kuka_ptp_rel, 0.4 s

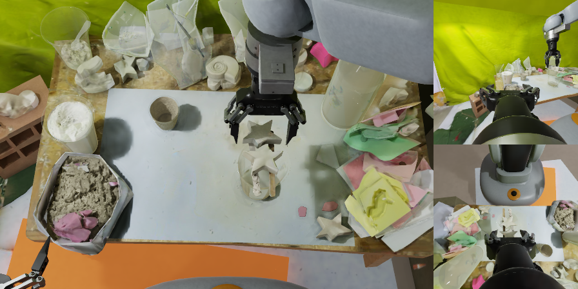R joints 38 70 -92 80 19 39 -71, 444 -66 133, -26 1 -97, 3 100 0, 81. L joints 122 -81 -65 -124 -26 -2 37, 304 320 135, 93 -26 -25, -27 -96 0, 102. Camera 101 16 961, 38 -1 -93, -2 -100 0

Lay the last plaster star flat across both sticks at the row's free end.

R: PTP_REL {A1 2.65, A2 -1.45, A3 0.12, A4 1.10, A5 2.57, A6 0.91, A7 -2.24}
R: GRIP(82.4)
